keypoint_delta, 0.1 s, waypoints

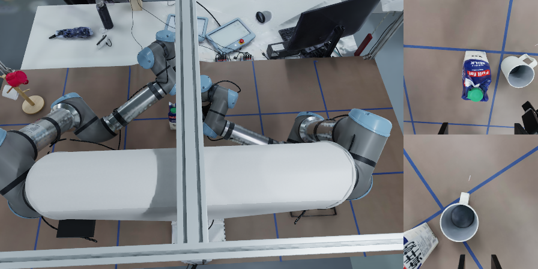R 3 1323 711, 0 100 0, 86 0 -51, 39. L -148 1213 772, 3 93 -37, 99 1 11, 87. Camera 1507, 0 91 42, 100 0 0

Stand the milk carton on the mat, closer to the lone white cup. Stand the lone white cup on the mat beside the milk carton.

done
